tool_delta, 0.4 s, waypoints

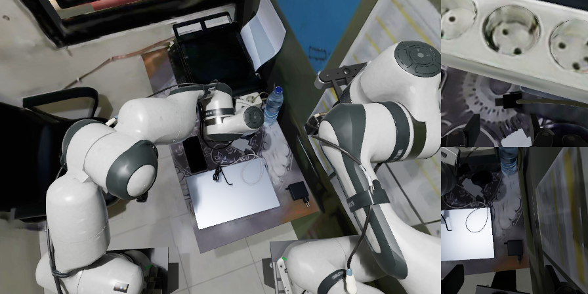R 283 674 323, 0 99 15, 98 -3 20, 89. L 28 1065 508, -21 92 32, 84 0 55, 57. Camera 1135, 0 93 38, 100 0 0

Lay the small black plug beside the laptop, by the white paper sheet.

R497490495503499496501 L503502503501503499499
